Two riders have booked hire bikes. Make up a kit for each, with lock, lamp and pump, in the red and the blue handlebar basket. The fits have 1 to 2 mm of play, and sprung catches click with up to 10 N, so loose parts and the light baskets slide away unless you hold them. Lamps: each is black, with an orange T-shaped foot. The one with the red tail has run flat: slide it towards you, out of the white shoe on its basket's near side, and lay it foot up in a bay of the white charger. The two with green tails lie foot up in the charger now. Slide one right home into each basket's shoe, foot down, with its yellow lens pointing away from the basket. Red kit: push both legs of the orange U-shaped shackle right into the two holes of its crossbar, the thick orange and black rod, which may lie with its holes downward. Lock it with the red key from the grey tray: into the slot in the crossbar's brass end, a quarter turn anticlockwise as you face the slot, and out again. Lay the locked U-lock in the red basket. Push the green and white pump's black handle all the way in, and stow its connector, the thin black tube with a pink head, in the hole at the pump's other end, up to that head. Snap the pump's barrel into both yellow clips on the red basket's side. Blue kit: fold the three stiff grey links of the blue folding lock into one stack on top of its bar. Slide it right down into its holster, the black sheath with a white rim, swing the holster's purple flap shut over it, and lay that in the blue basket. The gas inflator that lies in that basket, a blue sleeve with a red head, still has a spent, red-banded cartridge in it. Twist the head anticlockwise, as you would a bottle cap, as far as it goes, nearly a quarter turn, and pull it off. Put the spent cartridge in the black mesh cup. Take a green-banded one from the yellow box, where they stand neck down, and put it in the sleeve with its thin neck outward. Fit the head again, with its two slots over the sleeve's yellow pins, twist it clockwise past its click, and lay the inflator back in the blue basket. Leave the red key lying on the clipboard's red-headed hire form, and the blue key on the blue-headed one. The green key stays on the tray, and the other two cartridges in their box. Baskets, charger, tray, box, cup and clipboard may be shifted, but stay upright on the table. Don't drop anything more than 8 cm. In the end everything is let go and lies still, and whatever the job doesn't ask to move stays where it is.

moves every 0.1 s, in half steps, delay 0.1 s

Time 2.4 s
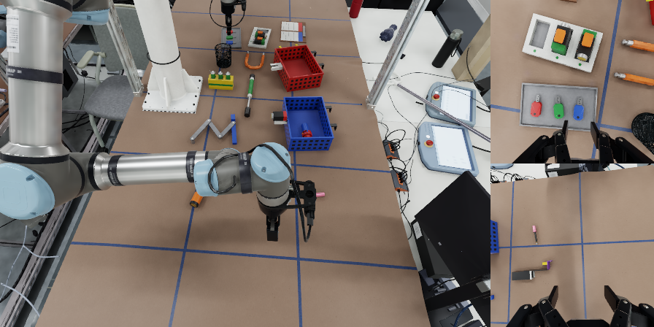C555 R519693337510599505491506401087 L476736649500600500508500400047

hold
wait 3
L502526501500510500500
L502554501500518500500
L500576500500520500500
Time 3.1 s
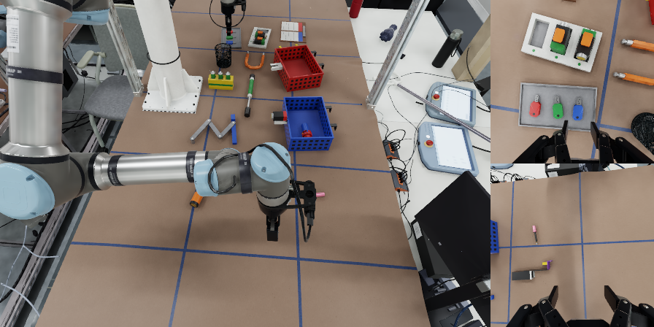C555 R519693337510599505491506401087 L476737649500600500506500400047

L500592500500516500500
L498584499500510500500
L500574500500506500500
L500550500
